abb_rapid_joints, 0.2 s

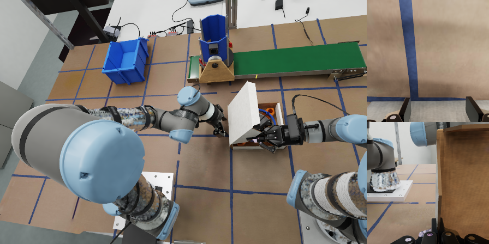R joints 66 -93 149 -79 -29 -158, 255 -76 137, -3 98 -21, 100 3 1, 4. L joints -108 -104 -135 -23 70 249, 347 21 32, 2 -37 -93, 100 4 0, 70. Camera -2 2 859, 40 24 -89, 9 -97 -22
T_ROB_R: MoveAbsJ [66.3,-93.3,149.1,-79.2,-29.3,-158.1], vmax, fine, tool0;
T_ROB_R: g_MoveTo 3.8;
T_ROB_L: MoveAbsJ [-108.2,-103.6,-135.5,-22.6,69.9,248.9], vmax, fine, tool0;
T_ROB_L: g_MoveTo 70.2;

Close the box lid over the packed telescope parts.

T_ROB_R: g_MoveTo 0.1;
T_ROB_L: MoveAbsJ [-109.5,-105.1,-134.6,-21.5,70.1,247.5], vmax, fine, tool0;
T_ROB_L: g_MoveTo 69.9;
